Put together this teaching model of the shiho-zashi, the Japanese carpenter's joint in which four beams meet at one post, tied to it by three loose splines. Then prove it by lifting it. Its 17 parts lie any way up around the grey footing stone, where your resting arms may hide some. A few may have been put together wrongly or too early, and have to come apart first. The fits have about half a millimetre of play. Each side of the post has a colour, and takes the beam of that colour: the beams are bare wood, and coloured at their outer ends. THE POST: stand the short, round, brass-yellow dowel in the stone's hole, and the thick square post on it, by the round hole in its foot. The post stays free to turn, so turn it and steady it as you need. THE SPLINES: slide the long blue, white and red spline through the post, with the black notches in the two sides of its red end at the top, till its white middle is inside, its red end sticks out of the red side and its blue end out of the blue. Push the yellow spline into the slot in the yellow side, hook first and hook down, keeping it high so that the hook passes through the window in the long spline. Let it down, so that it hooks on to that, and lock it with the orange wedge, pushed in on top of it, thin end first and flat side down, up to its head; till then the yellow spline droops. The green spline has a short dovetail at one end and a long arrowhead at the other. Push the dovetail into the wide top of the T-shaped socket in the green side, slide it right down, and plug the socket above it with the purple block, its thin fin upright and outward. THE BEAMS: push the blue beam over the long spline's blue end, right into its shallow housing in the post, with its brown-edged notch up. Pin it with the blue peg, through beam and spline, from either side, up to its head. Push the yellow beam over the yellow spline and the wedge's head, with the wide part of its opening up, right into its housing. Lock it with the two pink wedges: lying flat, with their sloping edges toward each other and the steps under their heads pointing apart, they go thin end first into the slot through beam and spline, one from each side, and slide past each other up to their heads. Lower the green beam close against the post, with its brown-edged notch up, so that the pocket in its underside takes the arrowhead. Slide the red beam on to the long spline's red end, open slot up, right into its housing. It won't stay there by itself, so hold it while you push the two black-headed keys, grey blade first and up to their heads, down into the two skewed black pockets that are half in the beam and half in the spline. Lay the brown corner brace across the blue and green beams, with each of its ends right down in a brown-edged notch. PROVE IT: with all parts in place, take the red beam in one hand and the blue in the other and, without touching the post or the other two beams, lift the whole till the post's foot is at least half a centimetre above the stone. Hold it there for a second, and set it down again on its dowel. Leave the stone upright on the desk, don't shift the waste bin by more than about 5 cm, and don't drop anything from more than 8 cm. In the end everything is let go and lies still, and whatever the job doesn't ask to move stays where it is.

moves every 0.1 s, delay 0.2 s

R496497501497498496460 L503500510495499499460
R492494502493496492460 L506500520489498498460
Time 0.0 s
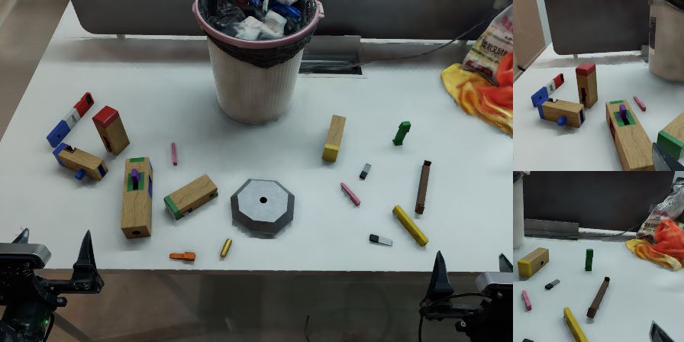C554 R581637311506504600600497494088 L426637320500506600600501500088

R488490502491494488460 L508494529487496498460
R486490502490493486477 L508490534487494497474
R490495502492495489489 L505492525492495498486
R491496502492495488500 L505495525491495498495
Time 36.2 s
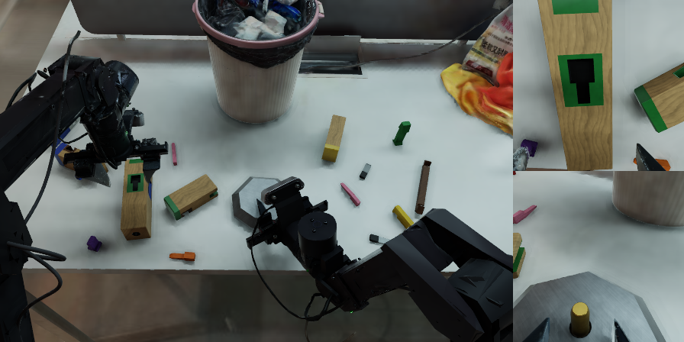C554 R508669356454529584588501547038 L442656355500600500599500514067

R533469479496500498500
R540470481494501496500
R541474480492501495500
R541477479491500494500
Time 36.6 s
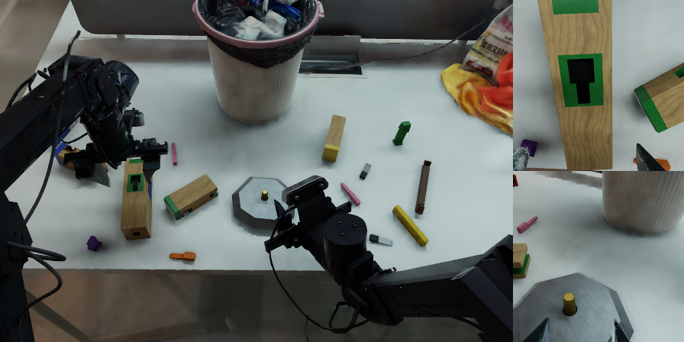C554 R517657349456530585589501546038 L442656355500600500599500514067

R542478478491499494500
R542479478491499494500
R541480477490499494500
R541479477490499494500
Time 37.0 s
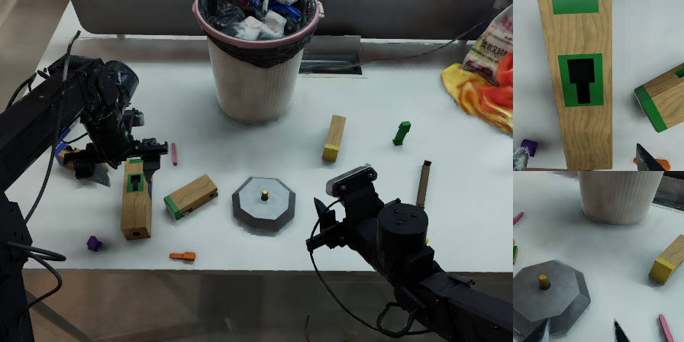C554 R534645341460539583590501543038 L442656355500600500599500514067

R540476477491499494500
R538478477491499494500
R536479477491499495500
R530483479492499496500
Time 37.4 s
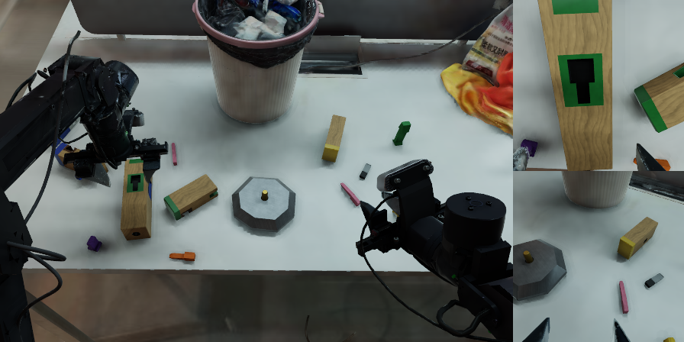C554 R550634333464549579591501541038 L442656355500600500599500514067

R523485482493498497500
R511493488496497498500
R502498494498497499500
R497500497
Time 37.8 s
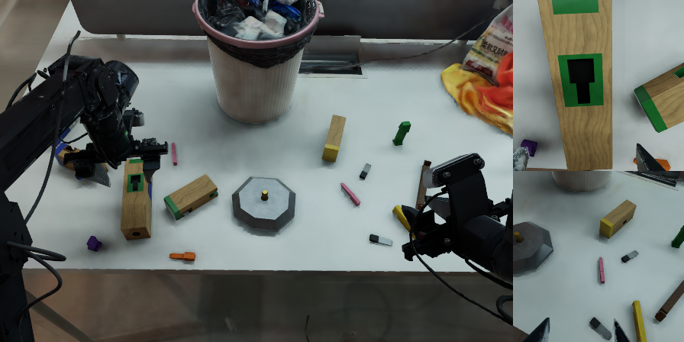C554 R562627327468557576592500539038 L442656355500600500599500514067

R498499499
R498498499
R497498499
R498498500
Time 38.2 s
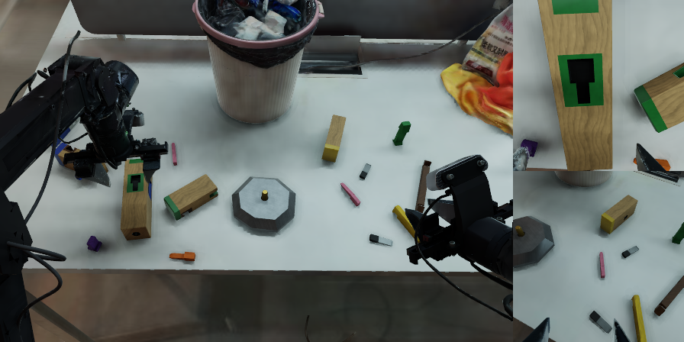C554 R562628326467558574592500540038 L442656355500600500599500514067

hold
hold
hold
hold
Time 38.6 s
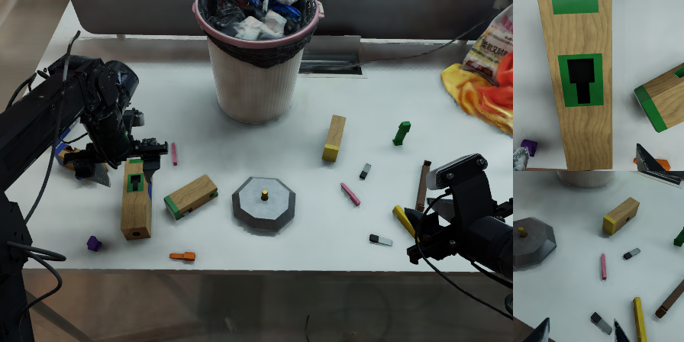C554 R562627326466558574591500541038 L442656355500600500599500514067

L500512500
L500522500
L501519501
L501516503
L501517503
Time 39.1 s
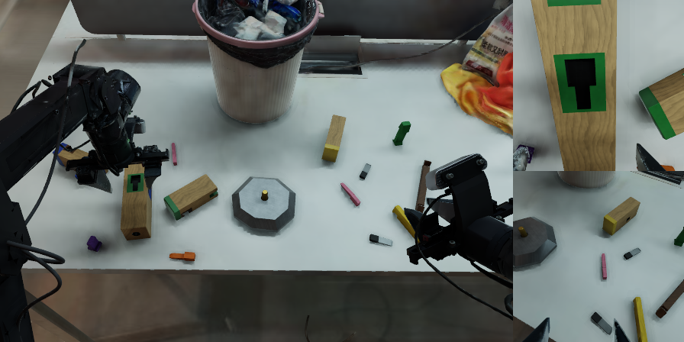C554 R562627326466558574591500541038 L442660354500600499599500514067

L500517502
L500515502
L500513502
L500511502
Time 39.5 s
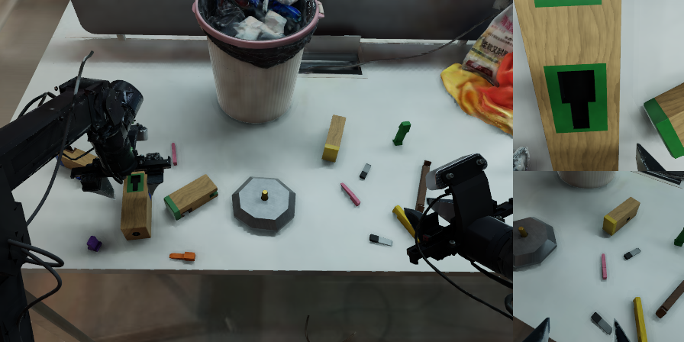C554 R562627326466558574591500541038 L442666354500600500599500514067

L500510502
L500511501
L500511501
L500510501
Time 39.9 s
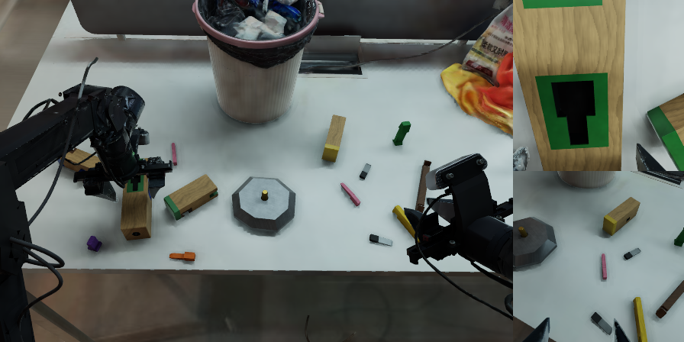C554 R561627326466558574591500541038 L442669355500600500599500514067

L500507501
L500505501
L500504501
L500503501
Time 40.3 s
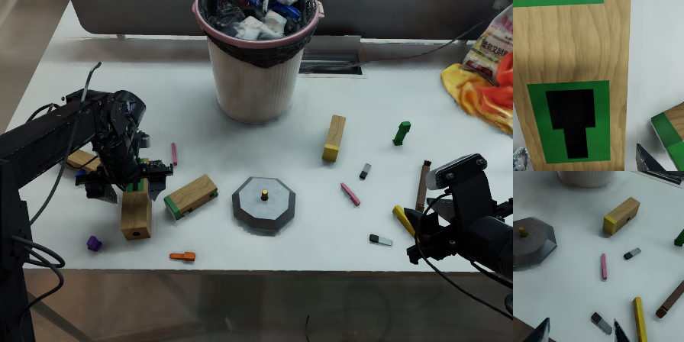C554 R561627326466558574591500541038 L442671354500600500599500514067

L500503500500500500467
L500502500500500500467
L500501500500500500479
L500500501500500500487
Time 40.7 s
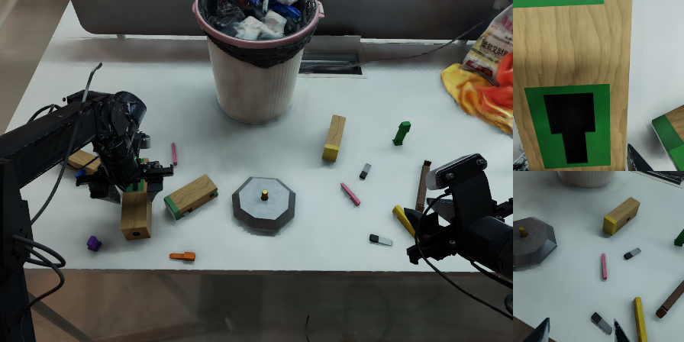C554 R561627326466558574591500541038 L442671355500600500599500514052

L500500501500500500487
L500500500500500500487
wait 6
L503486500502501499490
L505472500503503498490
L514465500509507494490
L522465501514511491490
L527472500516513489490
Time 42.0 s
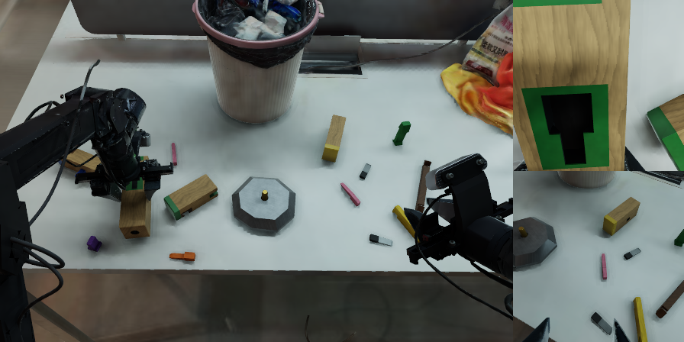C554 R561627326466558574591500541038 L443667354501600502599499512048

L527475502517513489490
L526474504518513489490
L526473505519513489490
L528474505519514489490
